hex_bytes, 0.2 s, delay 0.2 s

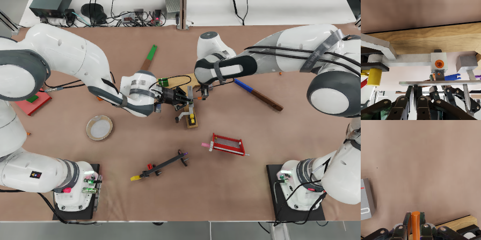R 115 868 460, 3 96 -27, 5 -27 -96, 13. L 41 828 414, 86 51 2, -3 2 100, 7. Camera 934, -1 94 35, 100 1 0

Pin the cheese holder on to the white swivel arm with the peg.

7C5804803800800800FF5800800800800800800FEC
